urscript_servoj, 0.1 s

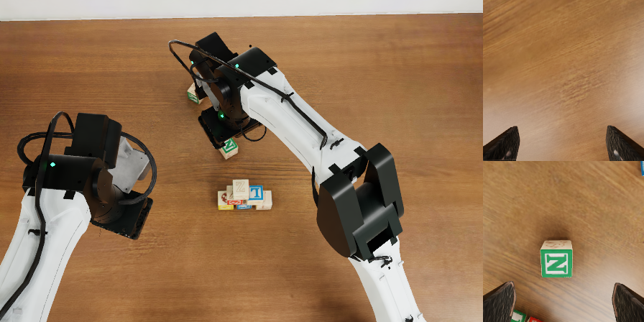R joints 33 136 125 -69 2 4, 421 29 86, 14 6 -99, 50 -87 2, 65. L joints -8 78 60 -65 1 15, 244 215 135, 12 -5 -99, -37 -93 0, 66. Camera 18 45 888, 39 -4 -92, -3 -100 3
servoj([0.5752, 2.3669, 2.1793, -1.2055, 0.0337, 0.0639]) # right
rq_move(88) # right
servoj([-0.1313, 1.3626, 1.0429, -1.1305, 0.0228, 0.2589]) # left
rq_move(88) # left

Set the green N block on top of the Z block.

servoj([0.5754, 2.3666, 2.1342, -1.1770, 0.0123, 0.0581]) # right
rq_move(87) # right
rq_move(87) # left
